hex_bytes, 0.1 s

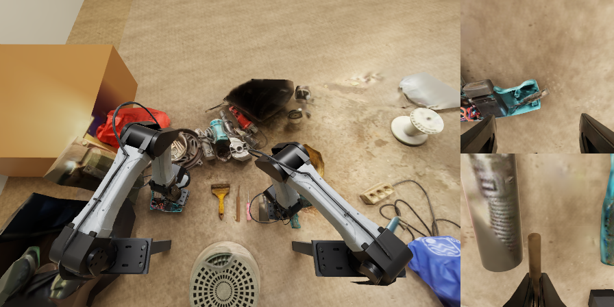R 204 949 85, 0 100 0, 100 0 -2, 7. L -240 939 151, -1 100 -1, 96 0 -27, 59. Camera 1059, 0 93 37, 100 0 0

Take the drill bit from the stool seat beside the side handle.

8058058C1800800800FFF800800800800800800628
